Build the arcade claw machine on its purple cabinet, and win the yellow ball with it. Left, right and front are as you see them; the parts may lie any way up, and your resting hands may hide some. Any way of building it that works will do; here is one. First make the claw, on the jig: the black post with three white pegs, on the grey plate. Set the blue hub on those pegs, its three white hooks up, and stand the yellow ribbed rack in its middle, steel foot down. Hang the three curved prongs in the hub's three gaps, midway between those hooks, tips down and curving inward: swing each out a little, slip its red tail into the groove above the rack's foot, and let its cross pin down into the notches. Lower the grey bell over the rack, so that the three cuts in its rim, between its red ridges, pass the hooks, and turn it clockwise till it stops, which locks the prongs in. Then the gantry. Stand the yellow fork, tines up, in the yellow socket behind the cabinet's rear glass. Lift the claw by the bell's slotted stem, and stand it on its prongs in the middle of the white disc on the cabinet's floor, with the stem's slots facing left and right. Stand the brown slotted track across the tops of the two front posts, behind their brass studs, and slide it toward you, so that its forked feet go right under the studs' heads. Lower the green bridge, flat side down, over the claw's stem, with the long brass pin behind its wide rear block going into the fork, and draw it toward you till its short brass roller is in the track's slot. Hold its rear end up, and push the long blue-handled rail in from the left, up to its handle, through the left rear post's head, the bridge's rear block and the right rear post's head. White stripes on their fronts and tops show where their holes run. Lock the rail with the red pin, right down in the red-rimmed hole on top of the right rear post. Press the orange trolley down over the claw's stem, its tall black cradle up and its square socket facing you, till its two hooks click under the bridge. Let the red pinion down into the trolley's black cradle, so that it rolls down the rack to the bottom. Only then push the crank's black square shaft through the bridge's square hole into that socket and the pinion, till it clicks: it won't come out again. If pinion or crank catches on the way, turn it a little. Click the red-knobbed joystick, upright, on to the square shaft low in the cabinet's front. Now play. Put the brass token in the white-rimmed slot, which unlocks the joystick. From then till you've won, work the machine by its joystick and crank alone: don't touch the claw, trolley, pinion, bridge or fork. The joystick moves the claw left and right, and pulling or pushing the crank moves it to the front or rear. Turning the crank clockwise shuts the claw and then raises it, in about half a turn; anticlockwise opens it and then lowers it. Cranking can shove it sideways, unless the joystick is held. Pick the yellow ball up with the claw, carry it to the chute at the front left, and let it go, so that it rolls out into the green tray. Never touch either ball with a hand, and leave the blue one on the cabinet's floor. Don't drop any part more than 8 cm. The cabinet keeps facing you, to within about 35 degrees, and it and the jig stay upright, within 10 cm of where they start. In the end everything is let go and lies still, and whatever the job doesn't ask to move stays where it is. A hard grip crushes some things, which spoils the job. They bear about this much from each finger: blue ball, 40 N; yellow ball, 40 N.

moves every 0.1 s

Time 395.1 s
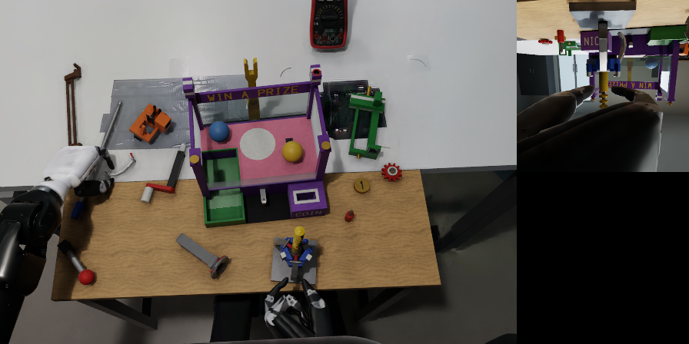C566 R507690283510525596401500510021e585686249 L419714341533593516497484599017e393677248

hold
hold
L500502499
L500502499
hold
hold
hold
L500500500
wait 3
L499499499500500500481
L499498498500500500481
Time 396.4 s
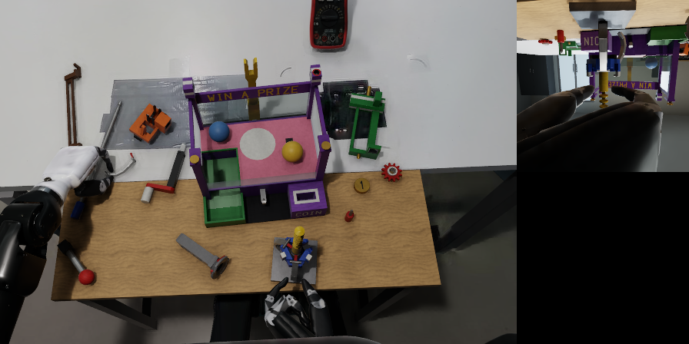C566 R507690283510525596401500510021e585686249 L419714341533593516497484599005e393677248

L499499498
L499499499
L498499500
L499498500
L499498500
R496511501493497499500 L499489501
R492523503485494498500 L499479502
